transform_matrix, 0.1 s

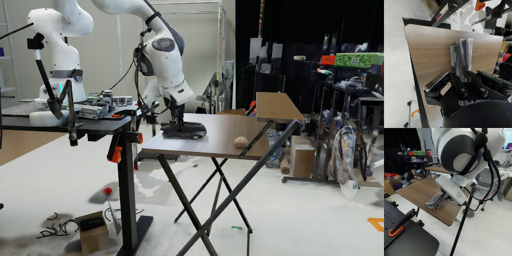R 554 -148 59, 0 52 -85, 0 85 52, 29. Camera 818 -1180 328, -20 95 -25, 98 21 0
matrix: -1.000 0.002 0.004 0.554 0.004 0.854 0.520 -0.148 -0.003 0.520 -0.854 0.059; gripper: 0.029

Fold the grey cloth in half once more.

matrix: -1.000 0.004 0.001 0.556 0.004 0.910 0.414 -0.160 0.001 0.414 -0.910 0.087; gripper: 0.050
